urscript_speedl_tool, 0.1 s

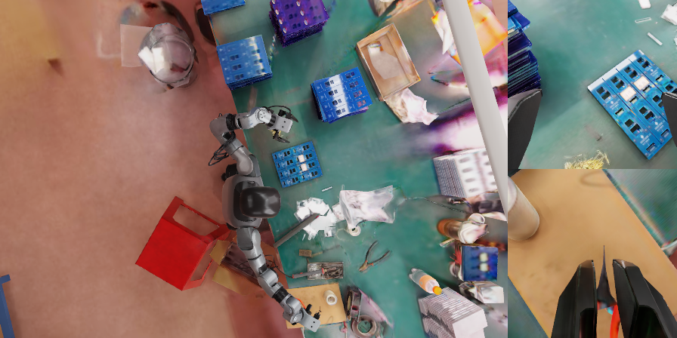R 154 1919 -599, 48 84 -27, -49 0 -87, 12. L 77 1781 164, 74 59 -32, -39 -1 -92, 82. Camera 2019, -4 100 1, 100 4 0

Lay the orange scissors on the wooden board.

speedl(in_tool([-0.042, -0.001, 0.053, 0.00, -0.02, 0.02]), a=5) # right
rq_move(255) # right
speedl(in_tool([0.000, 0.000, 0.000, 0.00, 0.00, 0.00]), a=5) # left
rq_move(0) # left
